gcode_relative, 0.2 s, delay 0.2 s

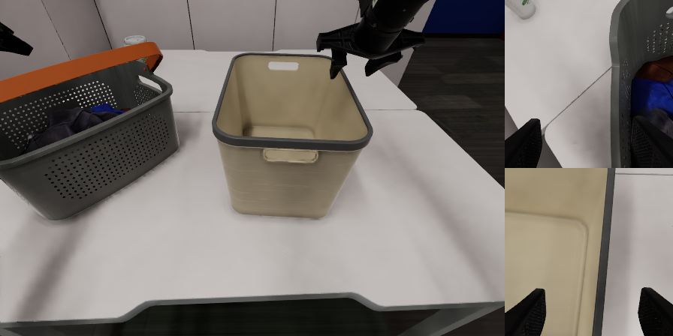R 444 -218 245, 55 -2 -84, -1 -100 1, 59. L 548 447 264, 68 -25 -69, -59 -75 -30, 60. Camera -7 -17 424, 72 -3 -69, -3 -100 1

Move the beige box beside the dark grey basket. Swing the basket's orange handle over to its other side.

T1 G91 G1 X-0.1 Y0.0 Z0.3 A0.0 B0.0 C0.0 S59.5
T2 G91 G1 X-15.6 Y-18.8 Z15.1 A1.5 B0.1 C0.5 S60.1
